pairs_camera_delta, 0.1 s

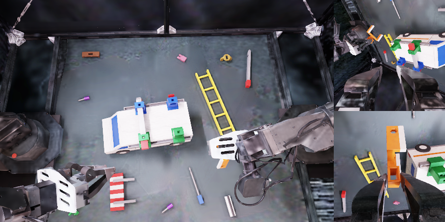R 156 89 653, -15 21 97, -98 7 -16, 16. L -125 124 498, 67 -4 74, -74 -2 67, 25. Camera 822, 1 -34 -94

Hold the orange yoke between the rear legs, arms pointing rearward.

R: position x=-34 y=+2 z=-27 rotation rx=-6.1 ry=-5.1 rz=-3.3 grip=-16 | L: position x=+26 y=+20 z=-2 rotation rx=+6.7 ry=+3.7 rz=+0.9 grip=-1
